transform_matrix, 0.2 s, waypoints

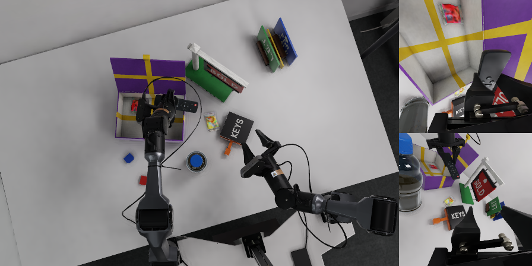R 287 -76 196, 91 18 -39, 38 -75 55, 61. L 479 141 136, 40 -26 -88, 75 -46 48, 40. Camera 223 105 1470, 10 -2 -99, -27 -96 -1
right matrix: 0.190 0.379 0.906 0.287 0.642 -0.746 0.178 -0.076 0.743 0.548 -0.385 0.196; gripper: 0.061
left matrix: 0.525 0.751 0.400 0.479 0.851 -0.456 -0.261 0.141 -0.013 0.478 -0.878 0.136; gripper: 0.040

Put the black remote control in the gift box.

right gripper: 0.062
left matrix: 0.453 0.795 0.404 0.484 0.891 -0.384 -0.243 0.169 -0.038 0.470 -0.882 0.139; gripper: 0.025
